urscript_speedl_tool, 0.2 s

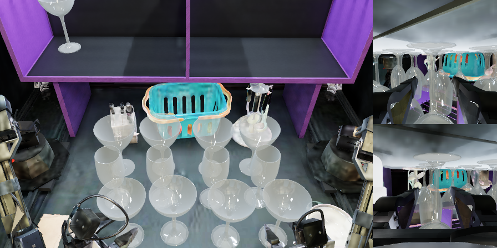R 225 686 413, -27 25 93, -96 2 -28, 52. L -144 688 415, 64 25 73, -75 -2 66, 51. Camera 745, 0 66 75, 100 -1 0

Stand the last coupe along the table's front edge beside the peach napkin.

speedl(in_tool([-0.016, 0.001, -0.035, -0.11, 0.03, -0.03]), a=5) # right
rq_move(38) # right
speedl(in_tool([-0.009, 0.028, -0.065, -0.02, 0.00, 0.00]), a=5) # left
rq_move(40) # left
